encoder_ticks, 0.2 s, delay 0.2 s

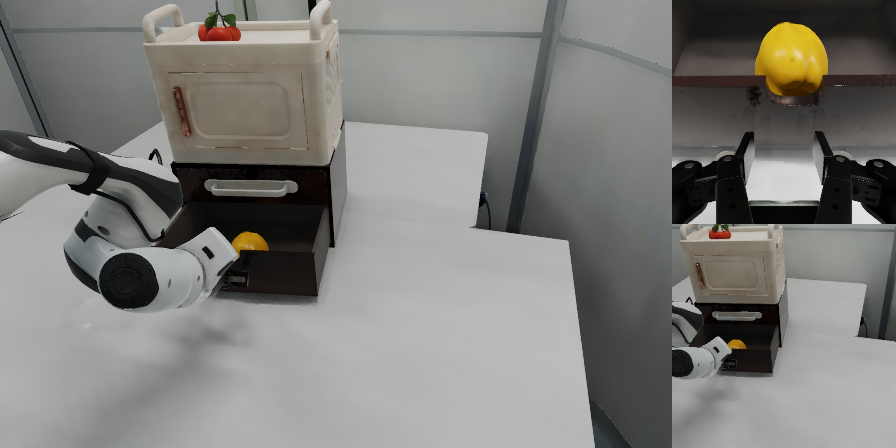R joints -18 14 15 -121 105 165 -122, 677 -48 73, 73 24 -64, 31 -95 -1, 50. Camera 144 -566 662, 74 38 -56, 43 -90 -5
1847,2211,2214,669,3237,3929,659,50

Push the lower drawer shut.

1925,2402,2202,916,3018,4000,889,50
